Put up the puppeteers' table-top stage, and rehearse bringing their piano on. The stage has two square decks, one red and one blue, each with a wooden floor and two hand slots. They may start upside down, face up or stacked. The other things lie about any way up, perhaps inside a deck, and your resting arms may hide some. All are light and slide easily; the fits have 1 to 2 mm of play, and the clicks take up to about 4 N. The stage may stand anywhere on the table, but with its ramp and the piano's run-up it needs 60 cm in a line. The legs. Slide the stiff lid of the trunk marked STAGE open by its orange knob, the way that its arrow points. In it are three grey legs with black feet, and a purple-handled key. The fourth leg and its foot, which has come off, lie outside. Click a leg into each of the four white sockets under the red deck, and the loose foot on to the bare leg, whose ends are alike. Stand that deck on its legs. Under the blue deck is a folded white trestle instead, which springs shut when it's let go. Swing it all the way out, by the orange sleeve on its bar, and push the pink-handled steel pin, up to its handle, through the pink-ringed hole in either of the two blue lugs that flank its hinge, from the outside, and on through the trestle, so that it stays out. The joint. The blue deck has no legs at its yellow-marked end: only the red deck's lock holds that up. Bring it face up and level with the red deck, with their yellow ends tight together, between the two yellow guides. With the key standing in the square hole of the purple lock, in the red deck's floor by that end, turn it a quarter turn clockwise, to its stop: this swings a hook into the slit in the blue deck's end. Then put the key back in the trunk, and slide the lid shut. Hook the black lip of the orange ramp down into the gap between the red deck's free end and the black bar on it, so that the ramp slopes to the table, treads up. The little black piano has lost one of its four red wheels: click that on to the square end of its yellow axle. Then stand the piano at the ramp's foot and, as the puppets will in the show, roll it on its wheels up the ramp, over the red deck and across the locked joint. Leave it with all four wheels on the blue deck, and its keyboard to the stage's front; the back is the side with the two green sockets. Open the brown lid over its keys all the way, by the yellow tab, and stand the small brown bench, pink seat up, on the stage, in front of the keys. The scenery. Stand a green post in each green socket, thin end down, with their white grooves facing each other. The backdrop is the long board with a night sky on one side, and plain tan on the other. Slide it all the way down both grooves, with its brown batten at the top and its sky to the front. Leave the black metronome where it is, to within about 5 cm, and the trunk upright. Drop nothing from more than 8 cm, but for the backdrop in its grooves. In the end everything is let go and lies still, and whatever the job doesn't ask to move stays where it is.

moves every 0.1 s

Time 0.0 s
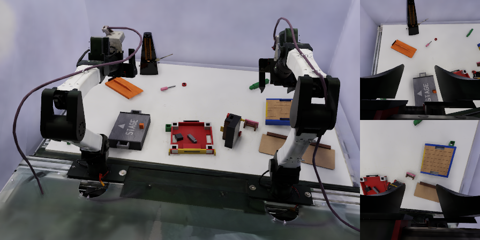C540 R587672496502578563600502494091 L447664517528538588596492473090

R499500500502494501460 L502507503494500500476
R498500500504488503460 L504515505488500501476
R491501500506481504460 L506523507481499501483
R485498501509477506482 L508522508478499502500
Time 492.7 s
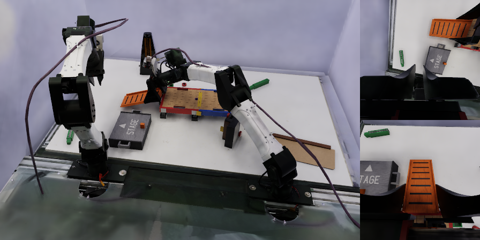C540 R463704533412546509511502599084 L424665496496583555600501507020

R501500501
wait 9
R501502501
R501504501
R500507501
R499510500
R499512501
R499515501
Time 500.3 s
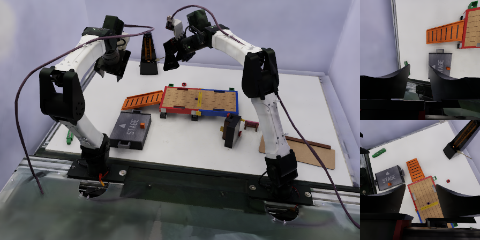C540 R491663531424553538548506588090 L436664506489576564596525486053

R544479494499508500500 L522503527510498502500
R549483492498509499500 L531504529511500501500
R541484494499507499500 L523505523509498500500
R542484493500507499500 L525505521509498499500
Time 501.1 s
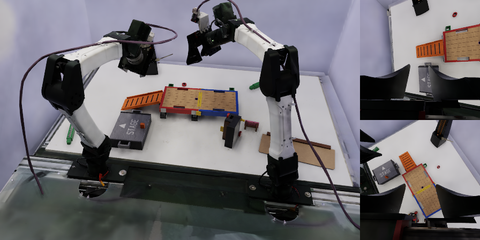C540 R514657530431555547561508579090 L456666516495565576595528483053

R542490490500506499500 L529504513510497496500
R548494488499507498500 L539505512511499495500
R541494491499505498500 L530506510509498496500
R541493491500505499500 L529506508509497496500
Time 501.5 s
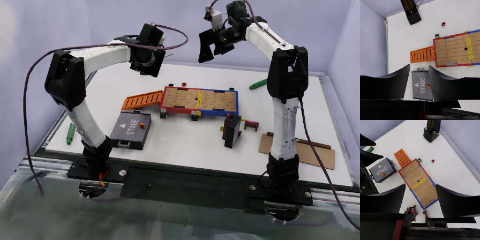C540 R526655529436557552567508574090 L468666518500559581595526481053

R541495489499505499500 L530504507509497495500
R546497486498506499500 L539505505510498494500
R538496488499504499500 L530506504508498495500
R537495487499505499500 L529507502508497494500
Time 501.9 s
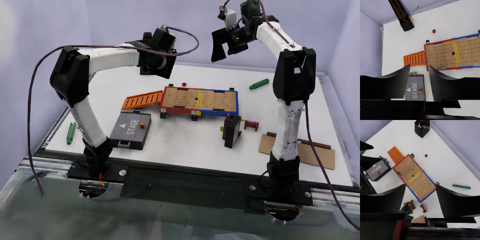C540 R539654528442558557573507568090 L480667518505553584595523480053

R537497486499505499500 L530506499508497493500
R544500485498506499500 L538506496509498491500
R537499487498505499500 L529507497507498493500
R535498488498507499500 L527507496507498493500
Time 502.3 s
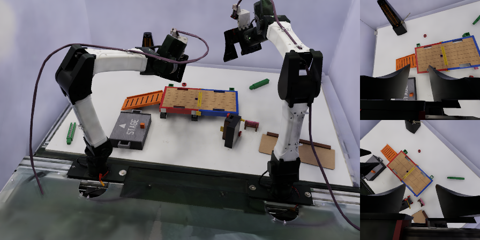C540 R551653527448560561579507561090 L491668516511548587596519477053

R531499487498508499500 L528506494507497492500
R536500486497511499500 L536506490508498491500
R532500487497510499500 L529508492506498492500
R525500490497513498500 L525509491505498492500
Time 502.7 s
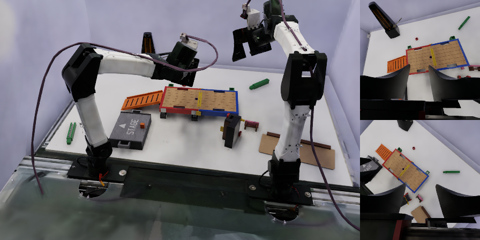C540 R560653525454561564584507554090 L503669512517542589596514475053

R515502491496514498500 L524507489506498491500
R512503491495517498500 L531507484506498490500
R509503491496514499500 L526508486505499492500
R506502492497509499500 L524509485504498491500
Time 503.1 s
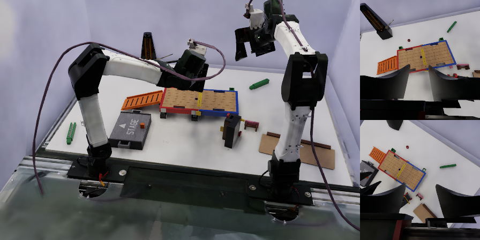C540 R563653525463564568590506543090 L513671507524537590596508471053

R505502492498506500500 L523508485505498490500
R504501493499503500500 L528508480505498489500
R502501492 L522509483504498492500
R502501492 L520510481503498491500
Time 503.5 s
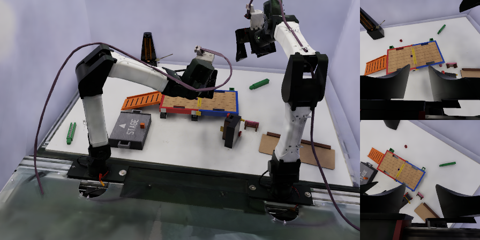C540 R564653524465564568591507540090 L522672500529532590595501468053

R501500494 L518509480503498490500
R501498497 L523510474504499489500
L518511478503499492500
L516513478502498492500
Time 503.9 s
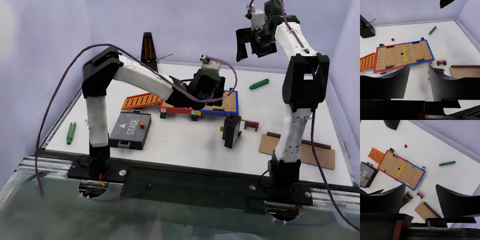C540 R564653523466564569591507540090 L530674492535528590594495465053

L514512478502498490500
L518513471502499489500
L513513476502499492500
L512513476501499492500
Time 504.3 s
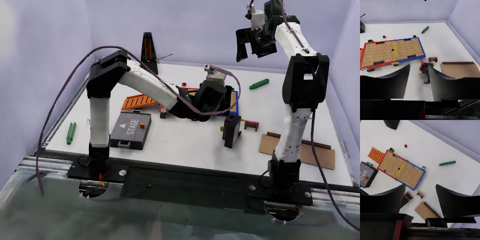C540 R564653523466564568591507540090 L537676482541523588591488461054

L510513476501498491500
L512516469501499490500
L509516474501499493500
L507520475501499494500
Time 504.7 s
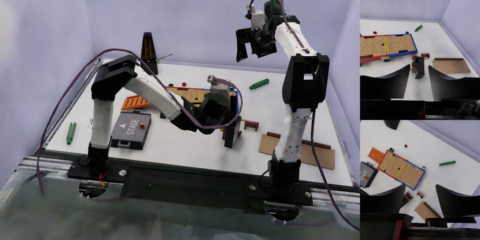C540 R564653523466564568591507540090 L543679472546519587589482458054

L505520477501498494500
L506524471501499494500
L503523476500499496500
L500531486501499501500
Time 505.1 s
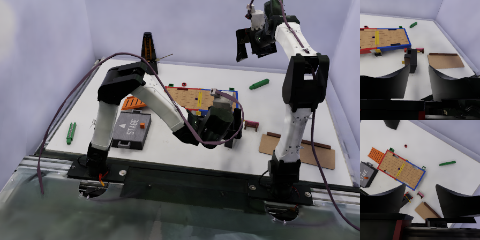C540 R564653523466564568591507540090 L547685462549517585586478455054

L497535498503497505500
L496541501504497509500
L494537502503497509500
L492530506503497510500
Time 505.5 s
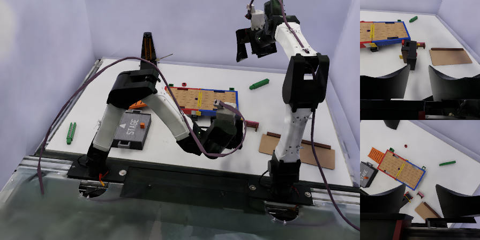C540 R564653523466564568591507540090 L548695462548519586588483455054

L491521509503497509500
L491520512504497510500
L490521513504497511500
L491519513503498510500
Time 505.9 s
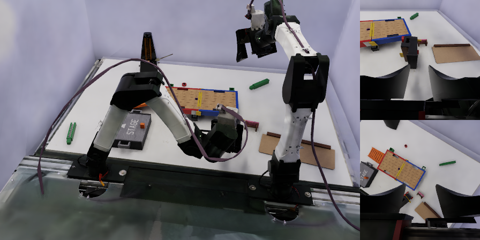C540 R564653523466564568591507540090 L547699462547520586588490454054

L491516513503497509500
L492515512503498508500
L493516511502498508500
L493516511502498508500
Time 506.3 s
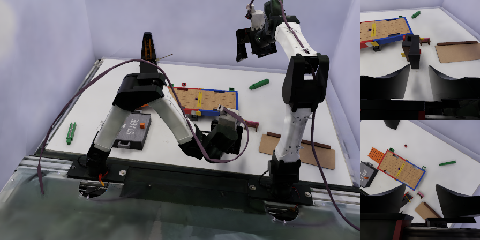C540 R564653523466564568591507540090 L546702464545521587589495455054

L494513510502498507500
L494510508502499506500
L495508507501499505500
L496506506501499504500
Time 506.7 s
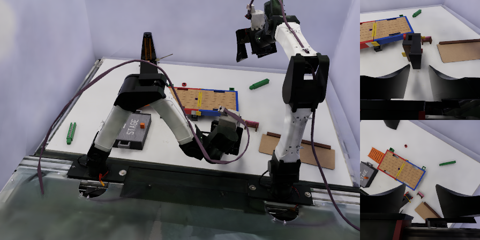C540 R564653523466564568591507540090 L546703465544521587589497455054

L496506506501499503500
L496506506501499503500
L496506505501499503500
L497505503
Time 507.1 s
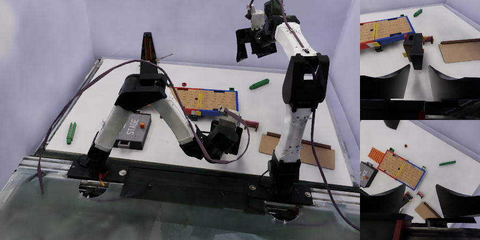C540 R564653523466564568591507540090 L545704466543522588590499456054

L498503501
L498501500
hold
hold
hold
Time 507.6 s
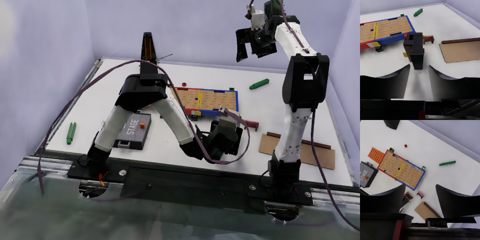C540 R564653523466564568591507540090 L545705466543522588590500456054

hold
hold
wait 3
L502501506
L504502511
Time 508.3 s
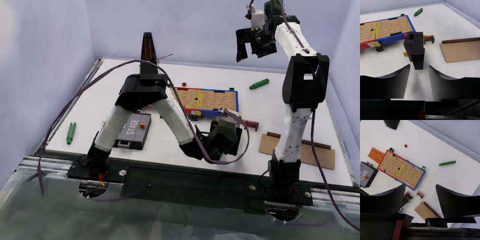C540 R564653523466564568591507540090 L545705467543522588590501456054

L504503512
L505504512
L507504509
L508503507
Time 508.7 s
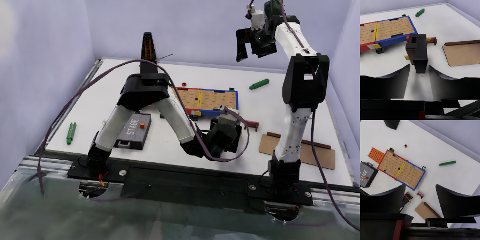C540 R564653523466564568591507540090 L545706471541522588590501457054

L509502507
L510501507
L511499507
L512498506
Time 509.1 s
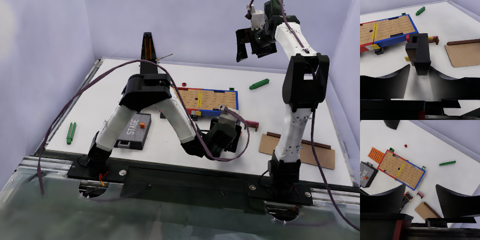C540 R564653523466564568591507540090 L545708473541523588590502457054

L512495504
L511494501
L510494500
L510494499
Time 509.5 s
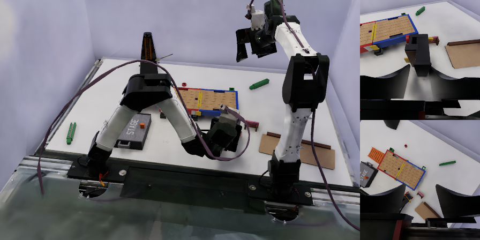C540 R564653523466564568591507540090 L546708474541523588590502457054

L510494499
L508495500
L505497500
hold
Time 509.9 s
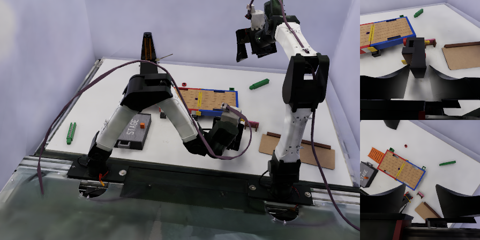C540 R564653523466564568591507540090 L548706474543522588590500456054

hold
hold
L500500500500499500461
L500500500500499500461
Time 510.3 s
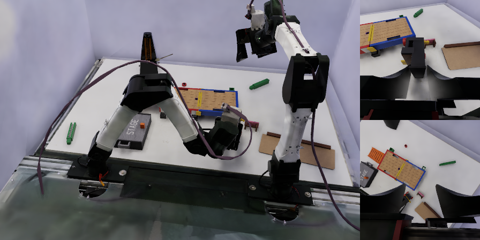C540 R564653523466564568591507540090 L548706474543522588590500456035

L499500500500499500472
L498501500500499500487
L498501500500499500487
L498501500500499500487
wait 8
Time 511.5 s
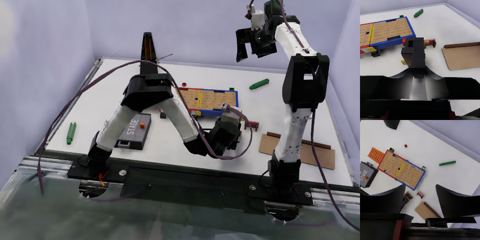C540 R564653523466564568591507540090 L548706474542522588590500457028

hold
hold
R498501503502496501460 L499491500
R495501505504492502460 L499482500
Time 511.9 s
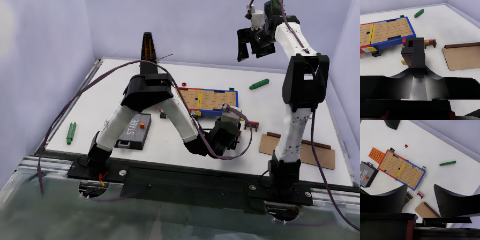C540 R563653523464564568591507541065 L548706474542522588590500457028

R484501515506489503464 L499475500497502499490
R474500525507487503490 L499469500495505497490
R469497533509487503494 L500464500493507494490
R464493537509488502500 L501462501491509489490
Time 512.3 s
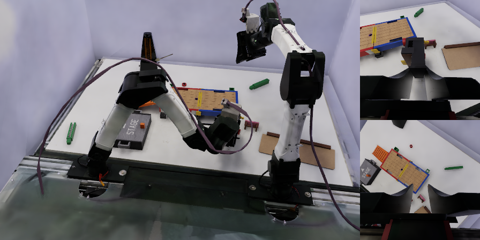C540 R558658528456564563586511549043 L547702474543525587590500455028

R460484538512489503500 L498465501489511487490
R461478538513491503500 L496471500488512487490
R462480537513492503500 L492472500487513487490
R463484538511493503500 L490470501487514486490
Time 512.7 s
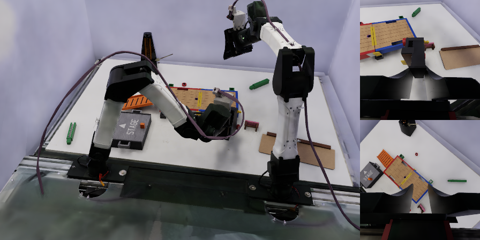C540 R546658537449559562581509558043 L543697476551531581586488450028

R464487537510494503500 L487469501487514486490
R463490537509494503500 L483466502487514485490
R463492536509494503500 L480465502487515484490
R464492535509495504500 L477466502487515484490
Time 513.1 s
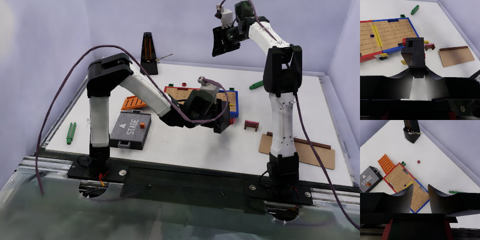C540 R536661548444557561577508563043 L535692480559535573581474446028

R464495534509495504500 L475466502488516485490
R464497533509495504500 L474465502488516485490
R465498532509495504500 L474467500489517485490
R466502531508495504500 L473467499489517486490
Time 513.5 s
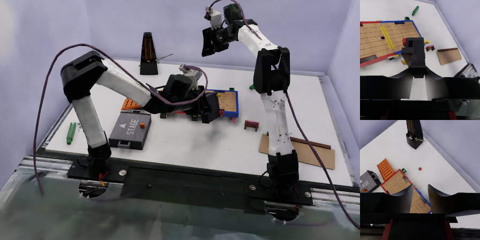C540 R526666557440554559574507567043 L523685486567537564574460445028

R467506530508495504500 L472468498490518486490
R469507529508495504500 L473469496490518487490
R470512527508495504500 L473470495490519486490
R471515525508494504500 L474471493490520486490
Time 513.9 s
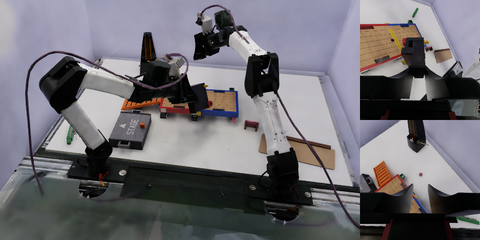C540 R519674564437553558571507570043 L513679491573536557567449446028

R473515523509494504500 L475473492490521486490
R475516522509494504500 L478474489490521486490
R477517521510494504500 L482474487490522486490
R478516520511494504500 L486473485491523485490
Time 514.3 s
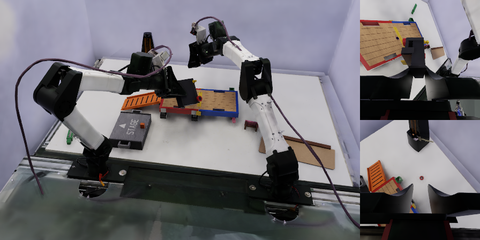C540 R512688569434551555567509574043 L501676495581537545557435450028

R480519518511494504500 L491471485492523484490
R482520517511493504500 L495468485494522483490
R484523514510493504500 L500468486495521484490
R487520511509494503500 L503470487498519486490
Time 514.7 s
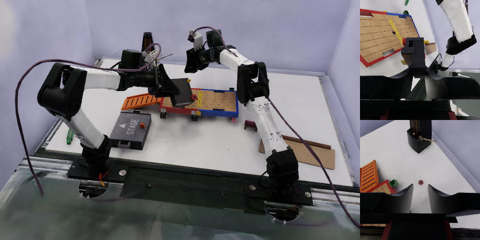C540 R509696572430546554563507577043 L496674495589533532545424454028

R490520508508495502500 L505471488499517487490
R492514507508495502500 L506473488501515488490
R493510507508495502500 L506473490502514488490
R494509507508495502500 L505473493504512489490
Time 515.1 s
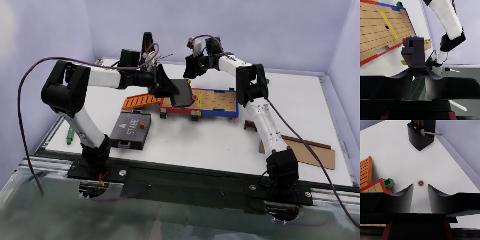C540 R507702573428545553561506579043 L496673493592531524539418458028

R496510506507496502500 L505473494505512489490
R497510505506496502500 L504473495506511490490
R497508505505497501500 L505473495506510490490
R497506505506497501500 L504474495507510490490
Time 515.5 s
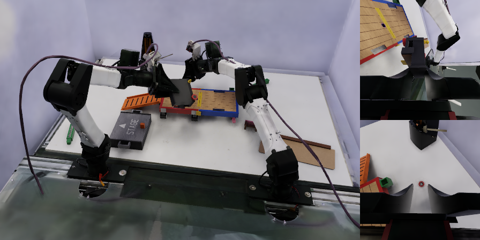C540 R506706573425543551558505581043 L496673493594528520534415460028

R498506505505497501500 L504475495507510490490
R498504505505497501500 L503476496507509491490
R498502505505498501500 L503477495507509492490
R499500505505498501500 L503478494508508493490
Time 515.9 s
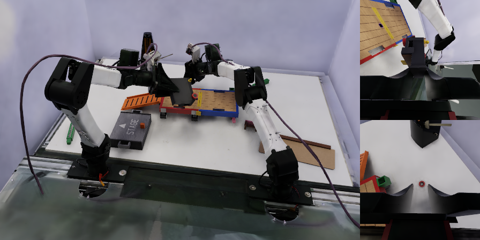C540 R505709573424542550557505582043 L496672493595526518531413461028

R500495505505499501500 L503478494508508493490
R500494505505499501500 L503480496508507494490
R500495505504499501500 L502483497506505496490
R501496504504499501500 L501489497504503497490
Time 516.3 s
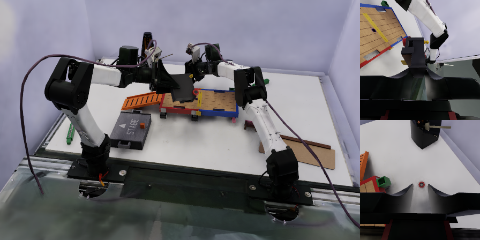C540 R505708574424541550556504583043 L497667493597520514524415454028

R501497504504499500500 L500496498
R501498503 L499500498
R502500502 L499502499
R502501501 L499503499
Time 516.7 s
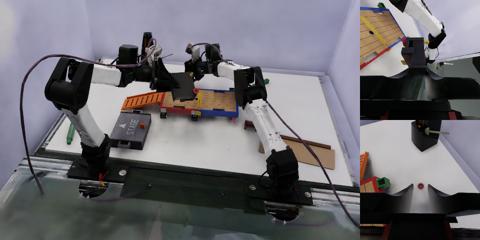C540 R505707574423539551555501583043 L497666492598518513522415452028

R502502500 L499503499
R502502500 L499503499
R501502500 L499503499
R500502499 L499504499
